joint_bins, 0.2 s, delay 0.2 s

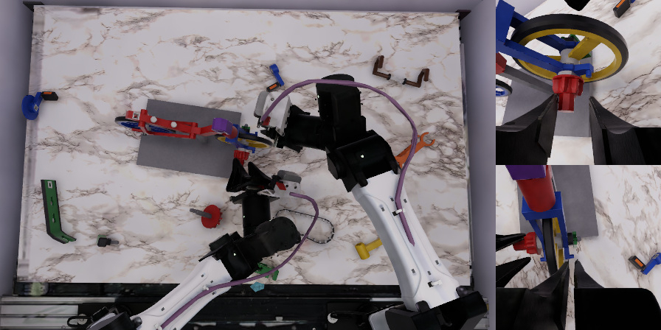R joints 20 112 98 -34 -42 -41, 433 -43 175, 24 80 -55, 97 -25 5, 8. L joints -58 111 64 19 -57 7, 364 -2 115, 97 3 -25, -10 -86 -49, 30. Camera 301 0 853, 8 -1 -100, 0 -100 1

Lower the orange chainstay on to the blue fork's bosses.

126 129 131 118 130 123 51 120 120 123 119 120 120 87
